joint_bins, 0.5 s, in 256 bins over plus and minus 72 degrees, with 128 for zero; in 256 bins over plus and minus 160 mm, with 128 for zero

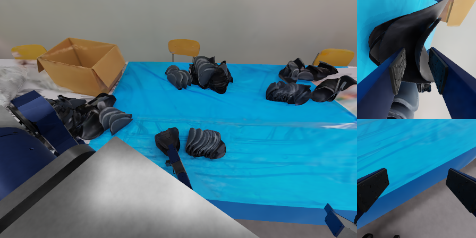R joints -101 79 100 -103 23 46 -13, 578 -372 131, 75 3 -67, 3 -100 -2, 86. L joints -87 -106 135 -42 81 92 127, 464 345 73, 58 74 -33, 3 39 92, 31. Torso joints 692. Base. Head 35 49. Camera 105 36 855, 53 39 -75, 58 -81 -1

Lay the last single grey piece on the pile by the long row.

128 128 128 128 128 128 128 255 137 125 134 113 132 138 139 177 128 128 128 128 128 128
